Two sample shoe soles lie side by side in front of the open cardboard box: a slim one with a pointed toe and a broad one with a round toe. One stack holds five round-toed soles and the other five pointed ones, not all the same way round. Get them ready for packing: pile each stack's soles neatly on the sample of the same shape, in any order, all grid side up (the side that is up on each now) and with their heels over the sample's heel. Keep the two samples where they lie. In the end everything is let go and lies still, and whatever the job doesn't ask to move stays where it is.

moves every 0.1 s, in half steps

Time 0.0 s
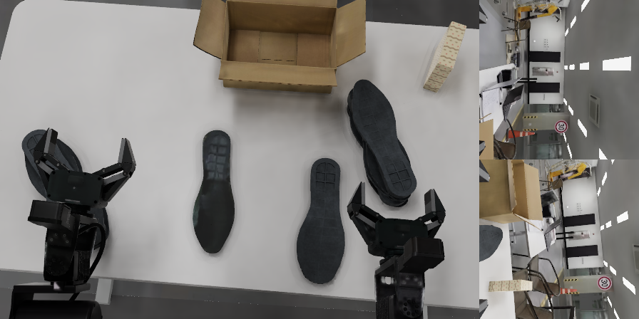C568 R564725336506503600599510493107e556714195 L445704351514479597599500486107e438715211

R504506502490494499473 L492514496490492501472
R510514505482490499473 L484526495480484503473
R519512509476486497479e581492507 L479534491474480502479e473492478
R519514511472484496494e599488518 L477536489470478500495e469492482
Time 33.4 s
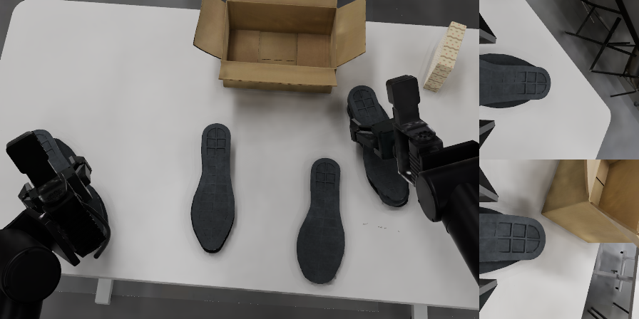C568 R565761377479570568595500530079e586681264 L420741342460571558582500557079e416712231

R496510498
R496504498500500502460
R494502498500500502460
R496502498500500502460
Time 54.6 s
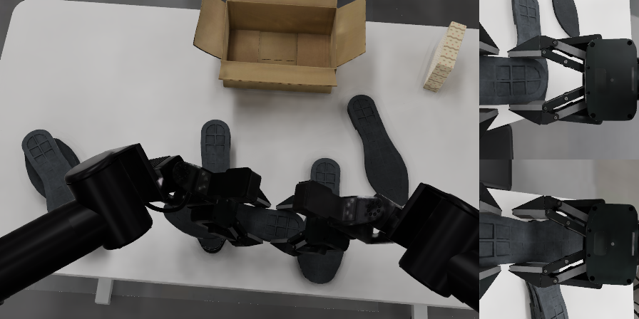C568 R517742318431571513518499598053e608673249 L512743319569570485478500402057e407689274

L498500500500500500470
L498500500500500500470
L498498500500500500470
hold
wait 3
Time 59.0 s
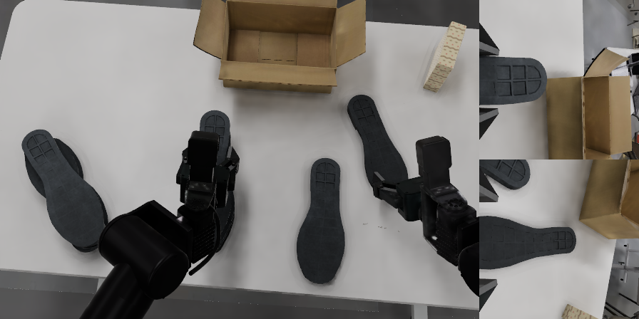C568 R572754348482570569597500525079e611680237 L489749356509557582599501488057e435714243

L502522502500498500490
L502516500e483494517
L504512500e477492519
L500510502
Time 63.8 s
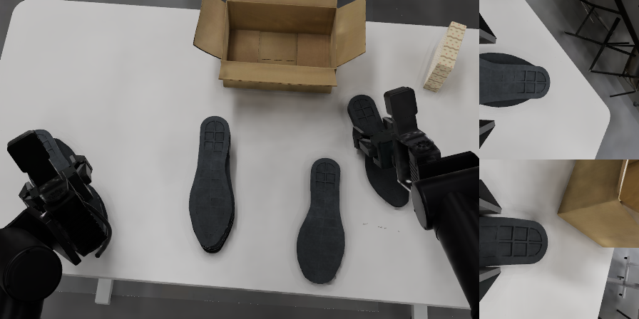C568 R565768376476571566594500533057e580684265 L420741342460571558582500557079e416712232

R500476502
R500470502
R500478502
R500482502
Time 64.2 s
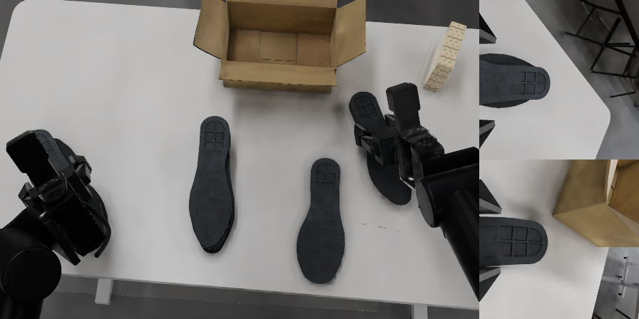C568 R566764375476571566594500533057e584683264 L420741342460571558582500557079e416712232

R500482502
R500480504
R500480504
R500480502
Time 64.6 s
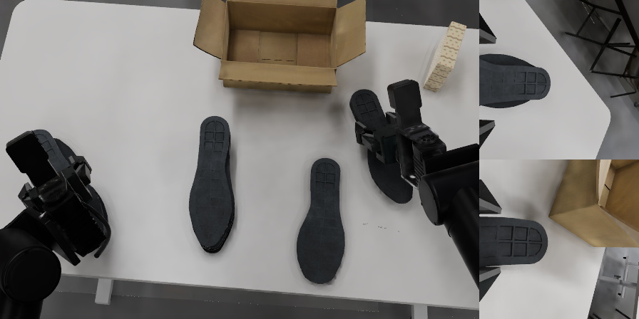C568 R566761375476571566594500533057e586682263 L420741341460571558582500557079e416712231

R500482502
R500488504
R500494504
R500496502
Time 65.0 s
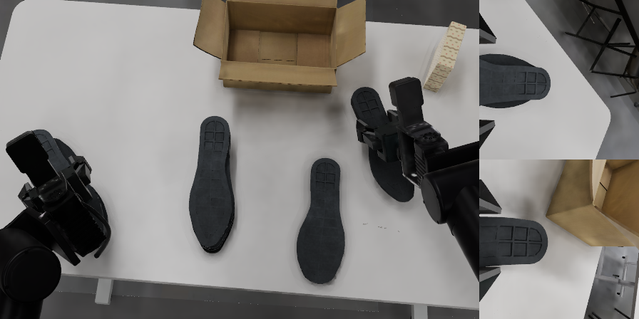C568 R566760376477571566594500533057e587681263 L420741341460571558582500557079e416712231

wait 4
R487496487
R474494471502502500490
R452492467502504502490
R438492470504504502490
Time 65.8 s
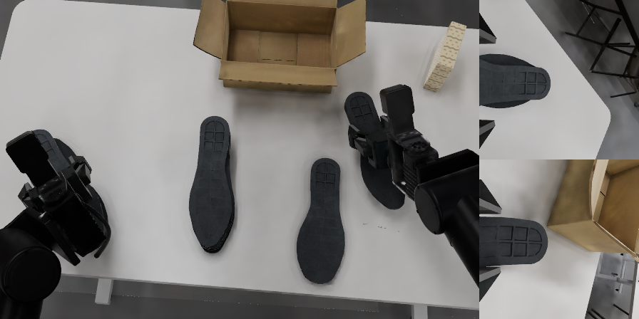C568 R562758372479570568595500530057e591683259 L420741341460571558582500557079e416712231

R429488478504504502490
R429490480504506504490
R429488484504506504490
R425488482504506504490
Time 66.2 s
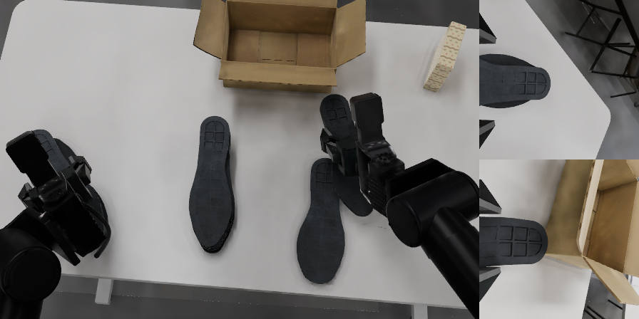C568 R547755368482567572597499525057e590687256 L420741341460571558582500557079e416712231

R427486482506506502490
R425488482506506502490
R427488484504506504490
R427488484504506504490
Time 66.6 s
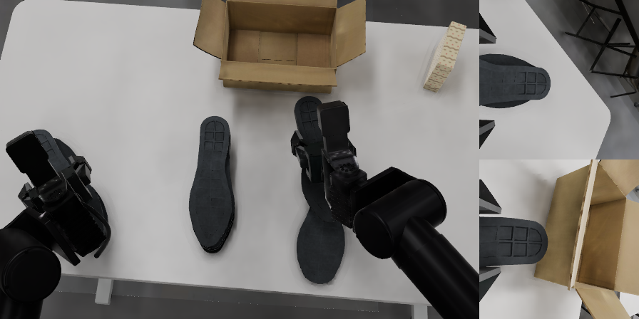C568 R534752366486564575598499520057e585691255 L420741341460571558582500557079e416712231

R429486484504506502490e461530490
R427486482504506502490e459530490
R427486482504508504490
R429488484506506504490
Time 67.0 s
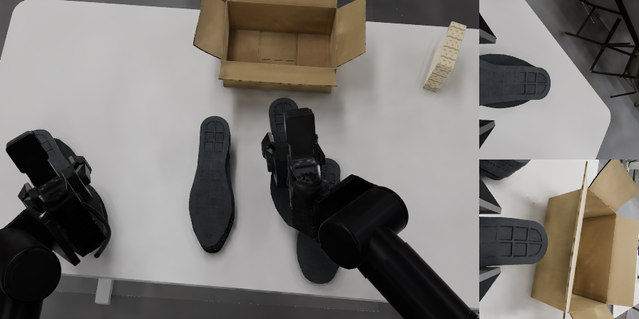C568 R522749363489562578599499514056e579695254 L420741341460571558582500557079e416712231

R427488484506506502490
R429488482504506502490
R425486482504506502490
R427486484506506502490
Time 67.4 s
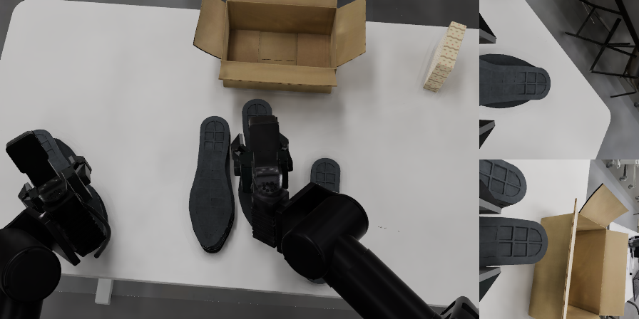C568 R507745361494558581600499508056e569699254 L420741341460571558582500557079e416712231

R427490482506506502490
R431492482504506500490
R455496487e477498509
R459502490502504502490e479496511
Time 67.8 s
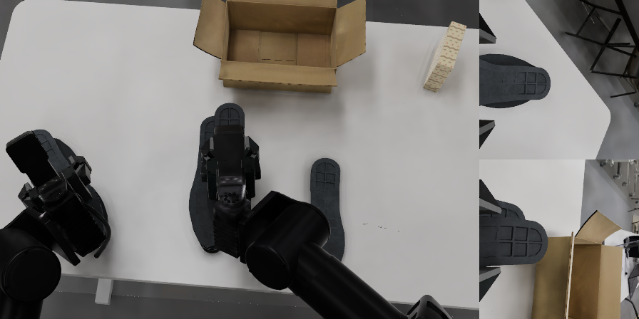C568 R496744358497556583600500504056e561700255 L420741341460571558582500557079e416712231

R464504494504506500490
R453506489504502500490
R471504492
R488516493
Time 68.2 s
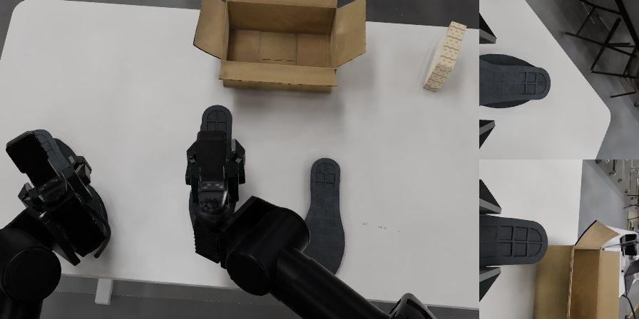C568 R490744357498554584600500502056e557700255 L420741341460571558582500557079e416712231

R492520496e494494508
R490524495e495492510
R494516500502500498490
R496512500
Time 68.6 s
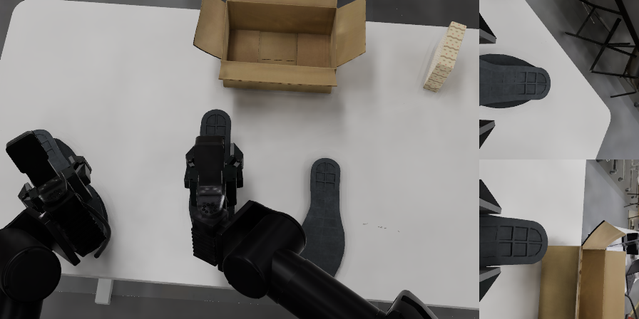C568 R490748357499554584600500501056e556699256 L420741341460571558582500557079e416712231

R494510498
R496514498
R496516496
R496512496e501492510
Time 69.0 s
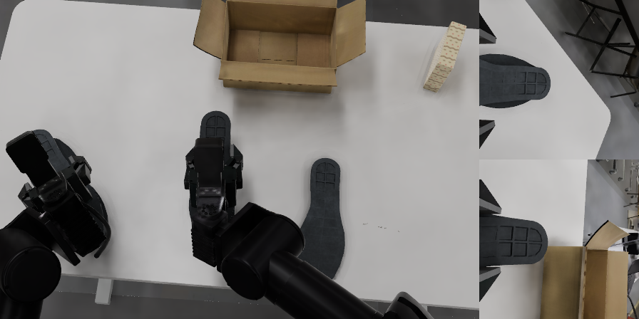C568 R489751356499554584600500501056e555700256 L420741341460571558582500557079e416712231

R496506496e503490514
R500500502502500498524
R500500500500500498524
R498500500500500500521
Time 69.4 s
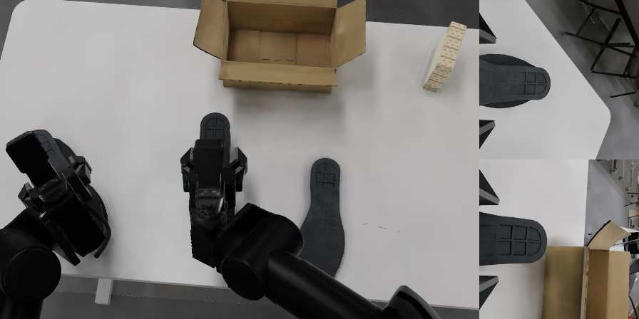C568 R489751357499554584600499501076e555698258 L420741341460571558582500557079e416712231

R496500498500500500506
hold
hold
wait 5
R506472498 L491510517496500498500
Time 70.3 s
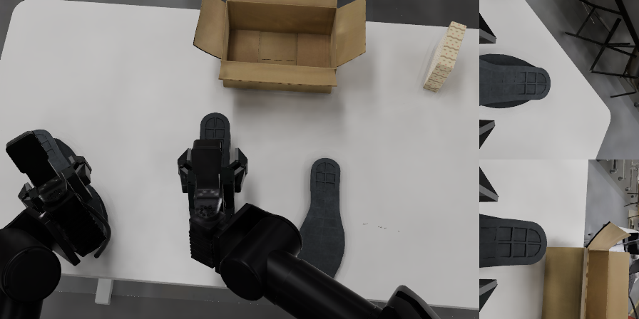C568 R489750356500554584600499501079e556698258 L420742342460571558582500557079e416712232

R510442495500498500500 L480520533494500496500
R508446502 L482512529
R528462494500494502500 L480520531494498496500
R547474481496490500500 L476536541492500492500
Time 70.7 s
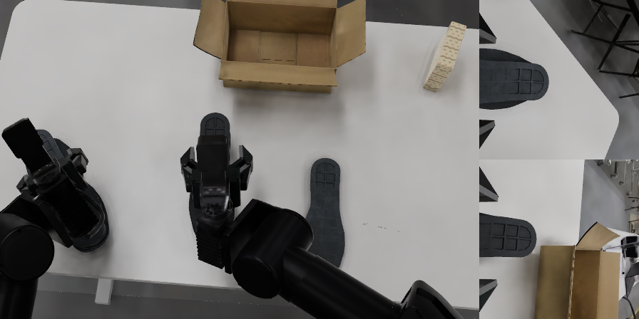C568 R493743354497555583600499505079e564697258 L416747348463575554582500557079e416711238

R565474480498490500500 L476542535494498496500
R561478476498490500500 L485542519
R565486474496490500500 L498536506
R562488472496488500500 L500528502
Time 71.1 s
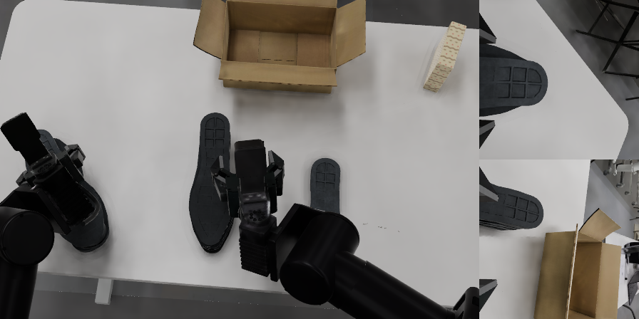C568 R503740349491557582599499511079e578695255 L414753351462576552582500558079e416710242

R564490472498488500500 L500516500
R564490472498488500500 L502510498
R564490472496490500500 L502502500500500498460
R564488472496490500500 L502500500500500498460
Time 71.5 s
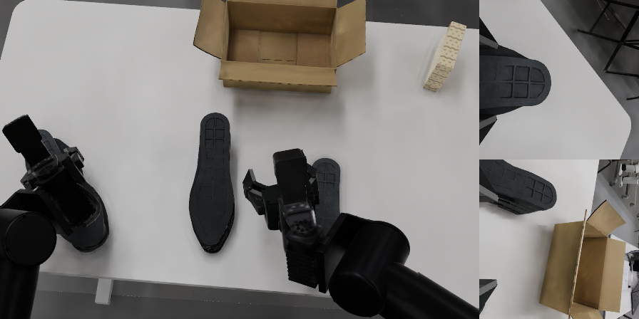C568 R517738343483559579598500521079e594690248 L414755351463577552582500558065e416710241

R564488472496490498500 L500500500500500500460
R566490472496490498500 L500500502500500500464
R565488474498488500500 L500500502500500500465
R565488474498488498500 L500498500500500500465
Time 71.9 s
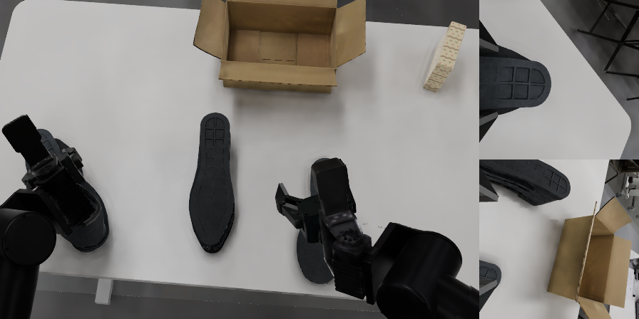C568 R530737336477562575596500529079e606683241 L414755351463577552582500558062e416710241

R565488474498490498500 L500468500
R561486476496490498500 L500438500
R541490486 L496444506
R541490486500494498500 L494442506
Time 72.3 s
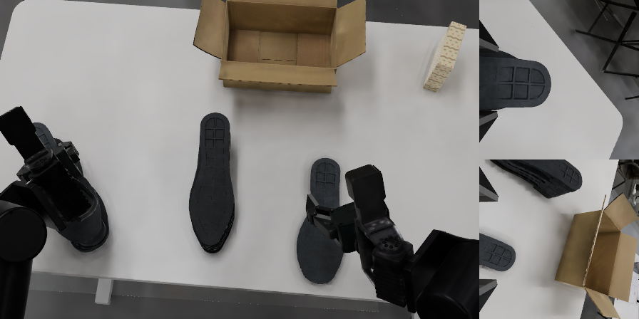C568 R540735332473564572594500535079e614675235 L414747351463577552582500558062e416710243

R547490479498490500500 L498434502
R543492485 L496440508
R543490483498494498500 L496472506
R551488475498490500500 L496494502
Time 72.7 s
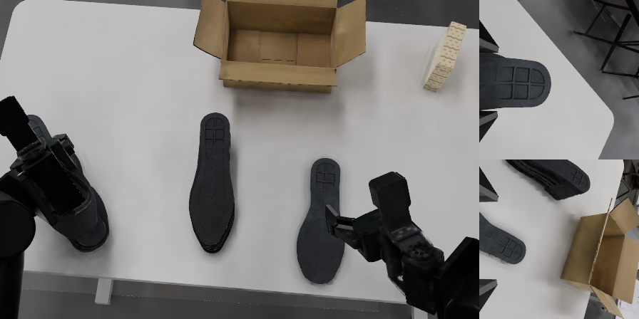C568 R548734327469565569591501541079e619669229 L414740351463577552582500558062e415709244

R571488476498490498500e529460452 L498496500
R565488474498490498500e523462455 L498496500
R564490472498490496500 L498496502
R564490472498490496500 L496498500e512504503
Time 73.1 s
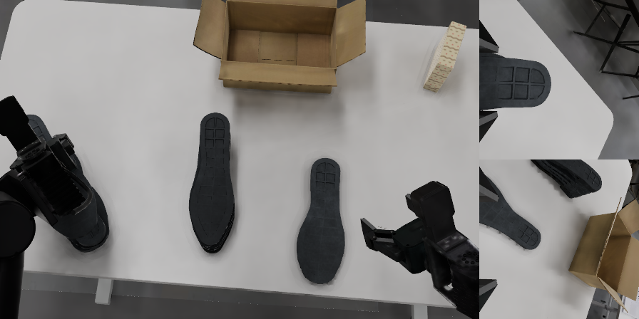C568 R561733322464567565588500548079e624661221 L414739351463577552582500558062e416710244

R566490472496490498500 L498498500e512504501
R563490474496490498500
R543494485
R535494488500496498500
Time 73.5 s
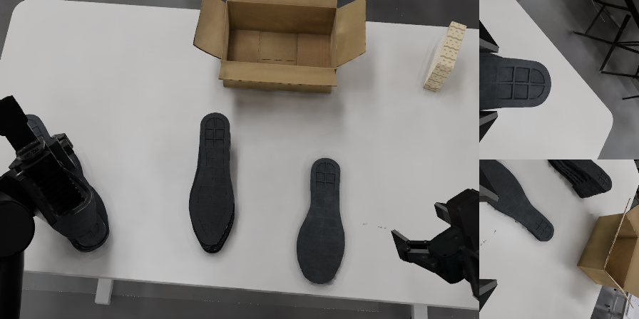C568 R571731317461569561585500553079e627654215 L414739351463577552582500558062e417710244

R533494484500494500500
R539496486498496498500
R529498488
R523496491500496498500
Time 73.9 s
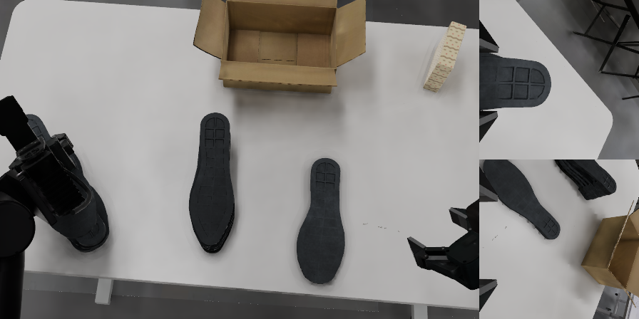C568 R577730315460570559583500556079e628650212 L414739351463577552582500558062e417710244

R520496493
R518500493498498500500
R516500493
R518498493500498498500
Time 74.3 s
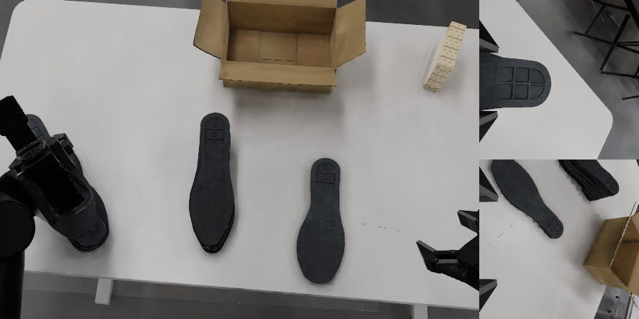C568 R580730313459570558582501557079e628649211 L414739351463577552582500558062e417710244

R516496493
R512498495
R506498498
hold
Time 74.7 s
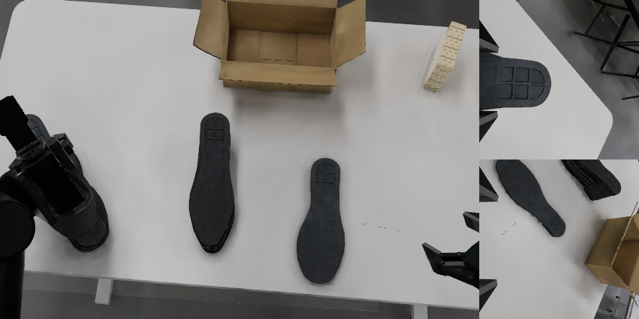C568 R582730313459570558581500558079e628647210 L414739351463577552582500558062e417710244

hold
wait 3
L520500499500504500490
L542500498500508500490
L564502496500510498490
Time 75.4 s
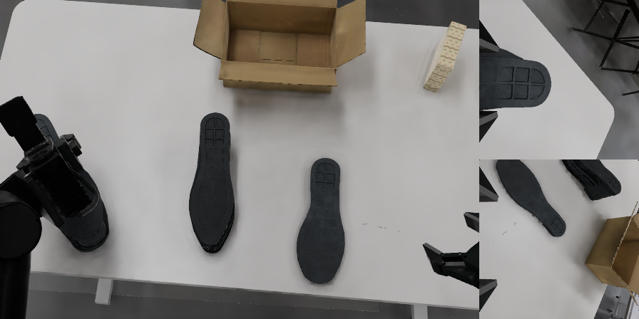C568 R582730312459570558581500558079e628647210 L419739351465577554583500555062e418711244

L572502494500512498490
L574502494502512500490
L574502494502512500490
L576504492500512498490
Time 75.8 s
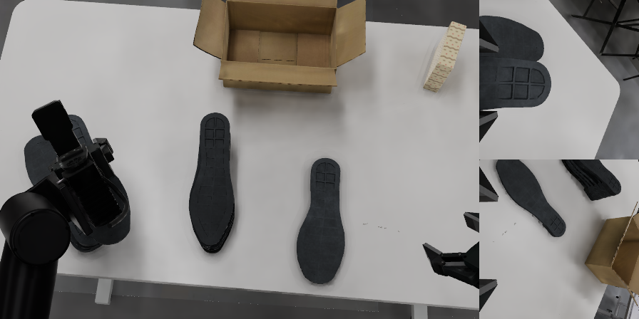C568 R582730312459570558581500558079e628647210 L433739350470576557587499548062e423712244

L574504494500510498490
L574502494502510498490
L576500493502512498490
L576502493500512498490e508500506
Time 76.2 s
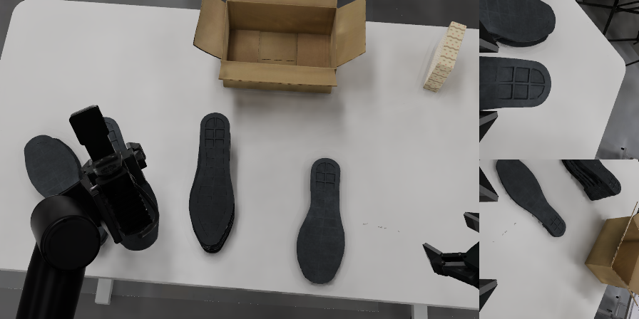C568 R582730312459570558581500558079e628647210 L446739349474576559590497543062e427713244

L574502494500512498490e507500510
L572502494502512500490
L572502494502512500490
L578502493500512498490
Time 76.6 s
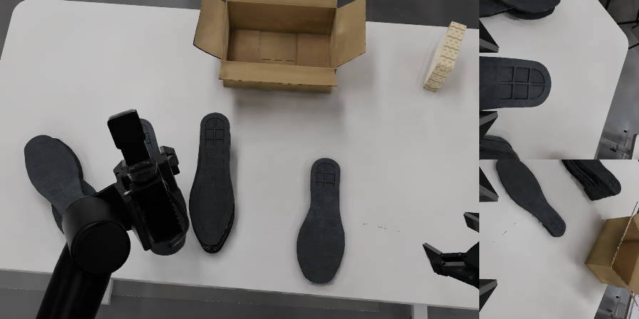C568 R582730312459570558581500558079e628647210 L462739348480576562594496534062e430713245

L574502494500512498490
L574504494500512498490e511498515
L574504494502510498490e507496518
L574502494502510500490
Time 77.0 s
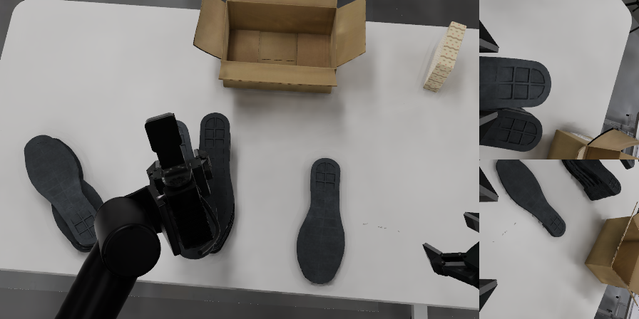C568 R582730312459570558581500558079e628647210 L476740347486575564596495527062e434713248

L574504492500512500490
L574502494500512498490
L574502494500512498490
L574502494500512498490e514492525
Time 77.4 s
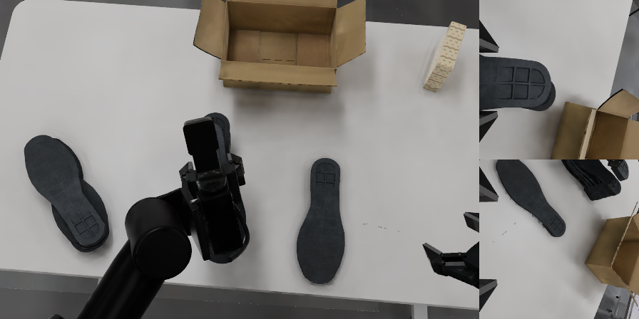C568 R582730312459570558581500558079e628647210 L489740346491575565598494520062e439713250

L574502492500512498490e510490527
L570502494502512502490
L574504492502512500490
L576504492500510498490
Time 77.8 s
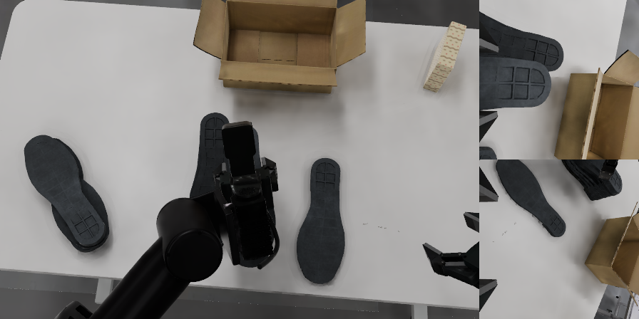C568 R582730312459570558581500558079e628647210 L505740345498575566599493512062e443711255

L572502494500510498490e520488529
L574502494500512498490e516484535
L570502496502512500490
L572508492500512500490
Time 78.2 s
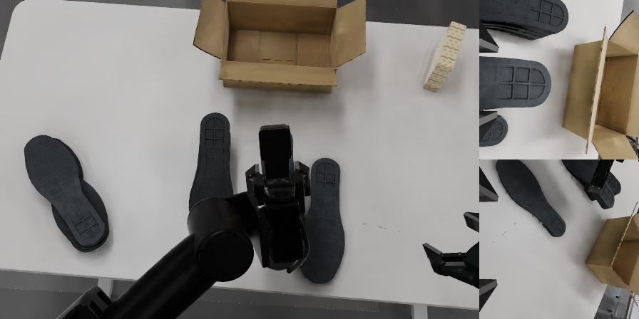C568 R582730312459570558581500558079e628647210 L519740344504575567600491504062e448709260

L572514492500510500490
L566526494500510500490e522484527
L564534492500510498490e516482529
L550546495502508500490
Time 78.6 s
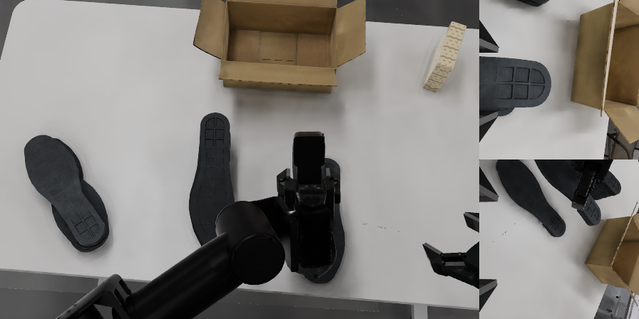C568 R582730312459570558581500558079e628647210 L533745343510574566599490497062e454706264

L546554493500508502490
L538556494500506502490
L526548498
L518542497500504502490
